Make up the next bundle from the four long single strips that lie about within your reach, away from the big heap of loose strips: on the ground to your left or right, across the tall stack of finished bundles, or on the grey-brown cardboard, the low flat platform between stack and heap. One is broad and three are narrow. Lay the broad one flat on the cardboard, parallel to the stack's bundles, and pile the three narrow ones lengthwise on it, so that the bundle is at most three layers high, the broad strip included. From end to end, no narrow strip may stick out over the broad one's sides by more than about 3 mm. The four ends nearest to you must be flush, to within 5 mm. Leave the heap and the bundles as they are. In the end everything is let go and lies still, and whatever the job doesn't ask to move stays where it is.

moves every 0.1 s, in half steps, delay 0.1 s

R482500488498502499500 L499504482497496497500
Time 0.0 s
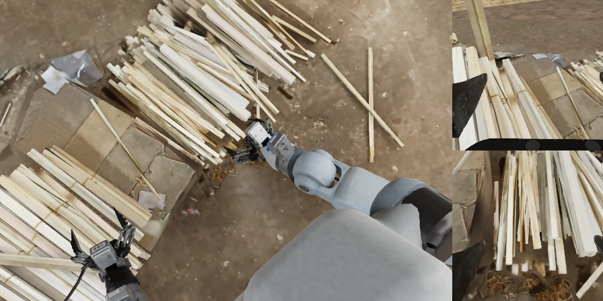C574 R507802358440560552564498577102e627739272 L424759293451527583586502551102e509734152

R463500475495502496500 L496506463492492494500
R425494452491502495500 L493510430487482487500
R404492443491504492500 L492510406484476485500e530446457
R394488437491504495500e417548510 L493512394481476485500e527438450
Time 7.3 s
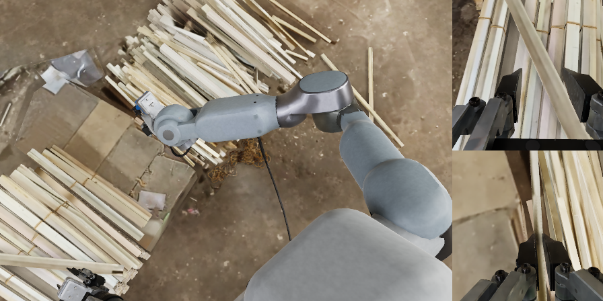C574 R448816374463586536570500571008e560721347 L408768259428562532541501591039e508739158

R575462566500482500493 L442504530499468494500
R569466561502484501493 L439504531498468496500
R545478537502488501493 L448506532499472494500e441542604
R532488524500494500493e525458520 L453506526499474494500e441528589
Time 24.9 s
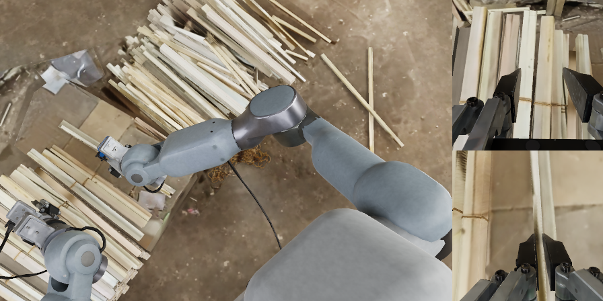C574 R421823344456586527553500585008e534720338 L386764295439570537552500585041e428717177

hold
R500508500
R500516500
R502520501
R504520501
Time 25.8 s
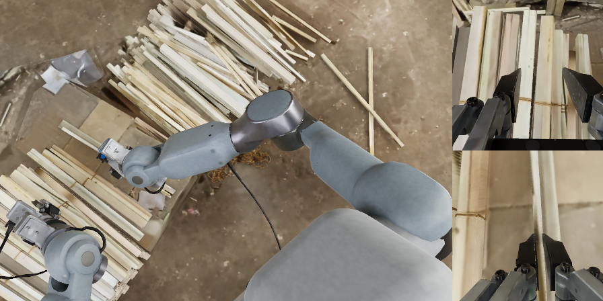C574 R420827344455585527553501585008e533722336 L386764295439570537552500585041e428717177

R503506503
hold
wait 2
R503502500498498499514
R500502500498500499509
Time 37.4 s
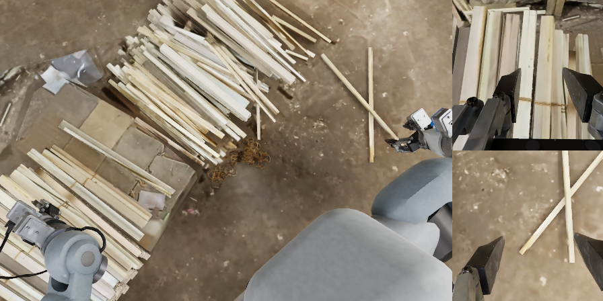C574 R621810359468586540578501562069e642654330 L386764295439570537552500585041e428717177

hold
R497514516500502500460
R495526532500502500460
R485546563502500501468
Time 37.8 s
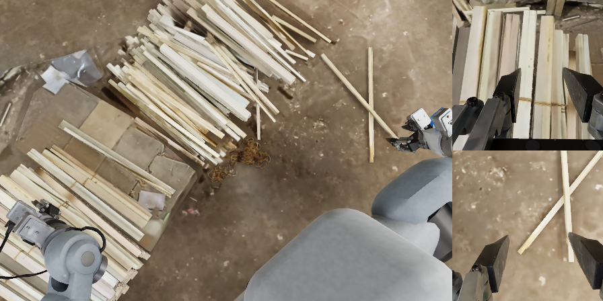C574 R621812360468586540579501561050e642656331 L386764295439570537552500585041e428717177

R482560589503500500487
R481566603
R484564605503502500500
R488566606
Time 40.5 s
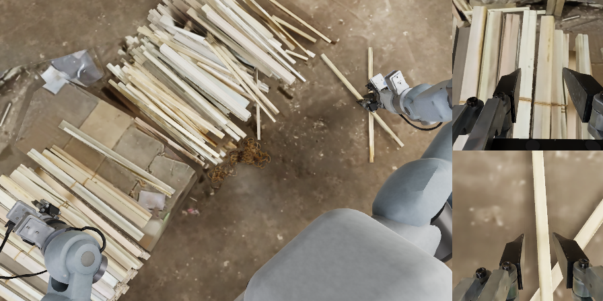C574 R612851402471587540581501558029e627700341 L386764295439570537552500585041e428717177

R504506501
R503502500
hold
hold
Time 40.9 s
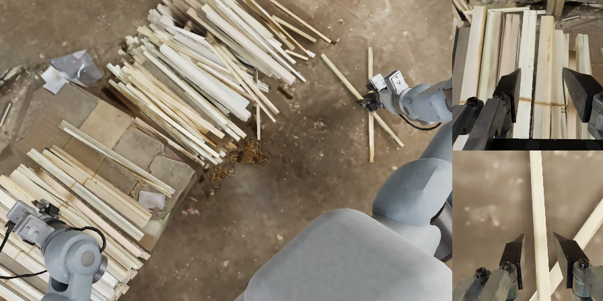C574 R612852403471587540581501559029e626701341 L386764295439570537552500585041e428717177

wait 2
R503500500500500500471
R503500500500500500471
R502500501500500500482
R500500500500500500489
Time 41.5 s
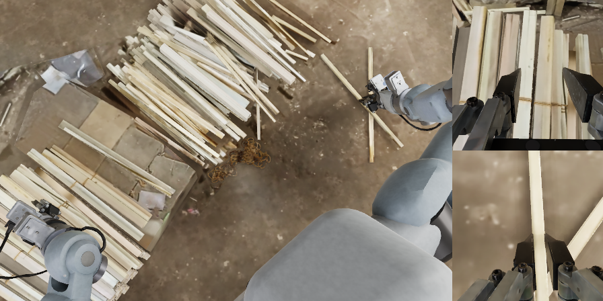C574 R612852403471587539581501558011e626701341 L386764295439570537552500585041e428717177

R500500500500500500489
R500500500500500500489
R500492500
R500486500
R500470503
R497460500
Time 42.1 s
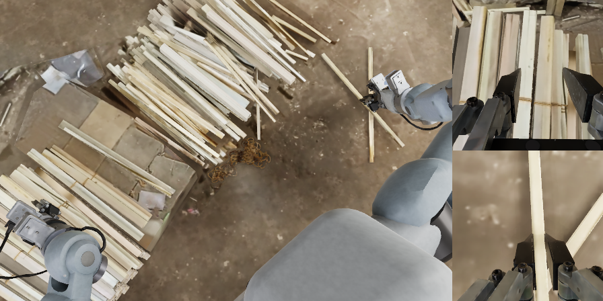C574 R613850402471587539581501558011e627699341 L386764295439570537552500585041e428717177

R497472500
R494492498
R494500498
hold
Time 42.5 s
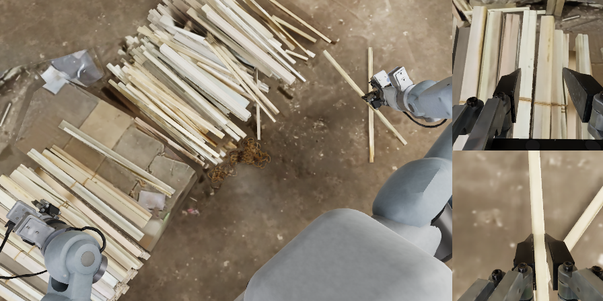C574 R613846403471587540581501558011e629694341 L386764295439570537552500585041e428717177

hold
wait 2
R479492494
R456484488500498500490
R411468474500494503490
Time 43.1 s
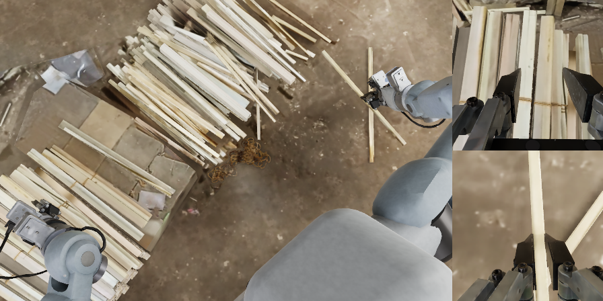C574 R610845402472587540581500559011e630693341 L386764295439570537552500585041e428717177

R381456466500492503490
R359450461499492504490
R338448459499490507490
R333446458500490510487
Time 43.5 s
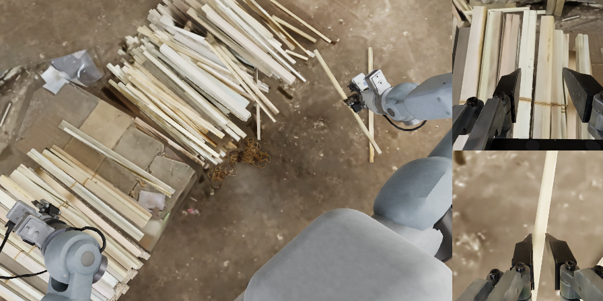C574 R593837396473588539579497561014e632686341 L386764295439570537552500585041e428717177

R341444458500490510486
R351446459501490506487
R340444456499488507487
R320442449498488512485e488524506
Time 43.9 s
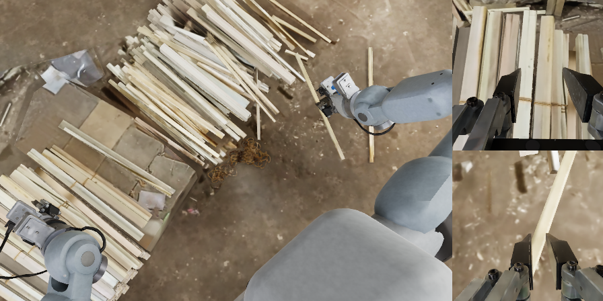C574 R568828389470588538576497565013e632684342 L386764295439570537552500585041e428717177

R340448453499490507490e482534506
R368458457499492502500
R363460456499492502500
R500500500500500500500
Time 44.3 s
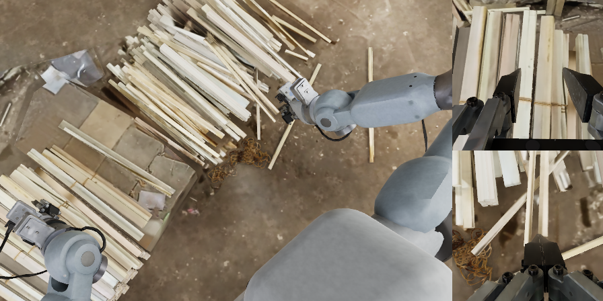C574 R537819381466587536571499570000e628690344 L386764295439570537552500585041e428717177

R500500500500500500500
R520508504502502491500
R458492482
hold
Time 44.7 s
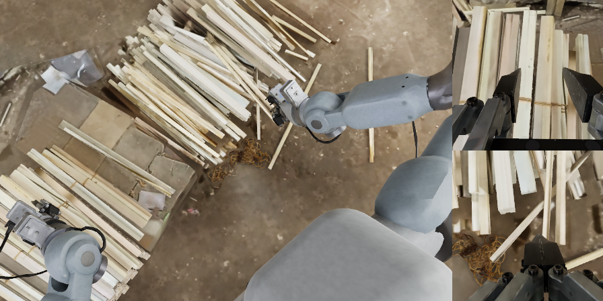C574 R534818379466587535571499571000e626691345 L386764295439570537552500585041e428717177

R503502503
hold
hold
hold
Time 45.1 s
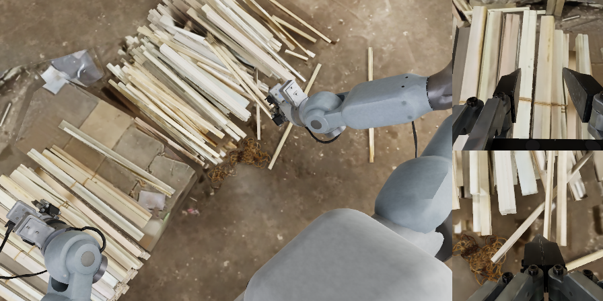C574 R534818380465587536571499571000e626692345 L386764295439570537552500585041e428717177

hold
R503502493500508500524
R506502487500516500524
R504506467502530501520
R506506458503540503506
R504512444500542503500
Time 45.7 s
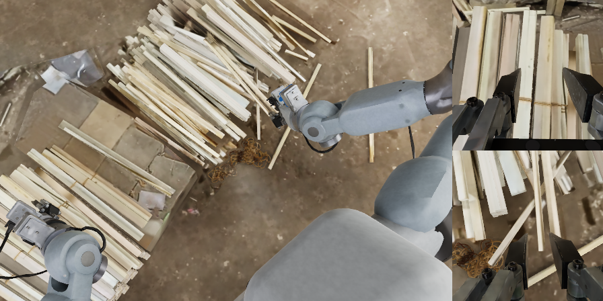C574 R536818378472586544582497557023e625695345 L386764295439570537552500585041e428717177

R508512449503544503500
R505516453503544503500
R505520450500544503500
R504522454502544501500
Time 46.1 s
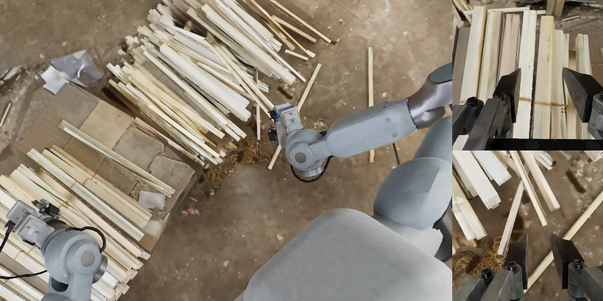C574 R538820370487584553596497528023e620705344 L386764295439570537552500585041e428717177

R504526457503544503500e465574477
R504532460503544503500e463578470
R509536461503546500500
R503542464504546501500
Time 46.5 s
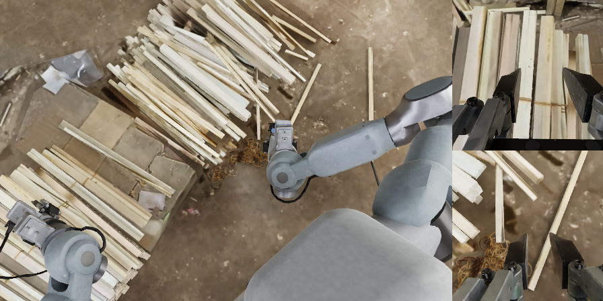C574 R540825361504582557600498495023e612719339 L386764295439570537552500585041e428717177

R501546464504544501500
R504548470503540500500e465574441
R502546476503536500500e474572430
R508536478502528501500
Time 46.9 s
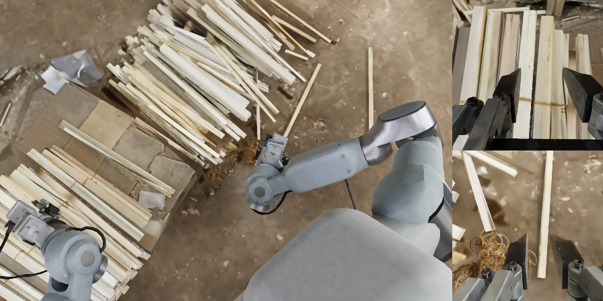C574 R539834355520580556594500466023e603732332 L386764295439570537552500585041e428717177

R506524487500518500500
R503510497500508500500
Re504512480
Re508510481
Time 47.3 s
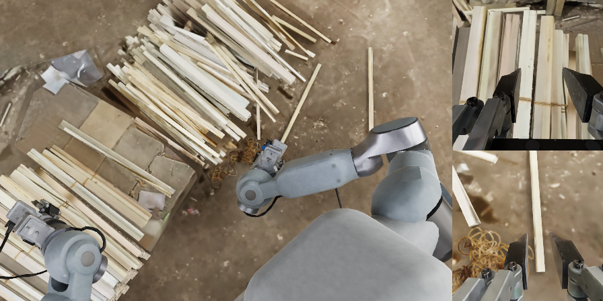C574 R540838353526580554590501456023e600738326 L386764295439570537552500585041e428717177

R502504494
hold
hold
hold
